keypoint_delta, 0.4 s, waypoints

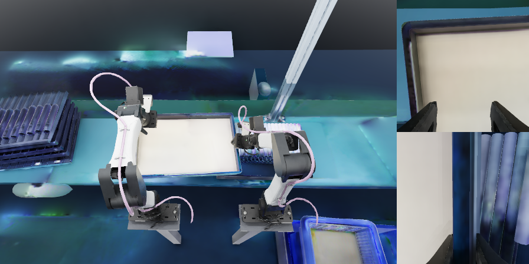R 158 968 515, -45 81 38, 89 45 11, 13. L -224 787 526, 1 88 48, 100 -1 -2, 41. Camera 1155, -2 86 51, 100 2 0

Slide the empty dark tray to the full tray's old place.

R434486522511487533487476530 L500500500504500500495500500
